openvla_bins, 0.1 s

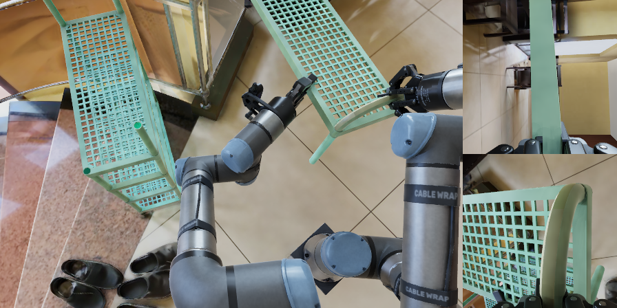R 364 -130 785, -37 -4 93, 24 96 14, 17. L 211 -195 883, 66 -67 35, 10 -39 -92, 18. Camera 1580, 0 -34 -94

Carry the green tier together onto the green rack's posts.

126 127 124 129 129 127 0 126 127 124 128 130 127 0
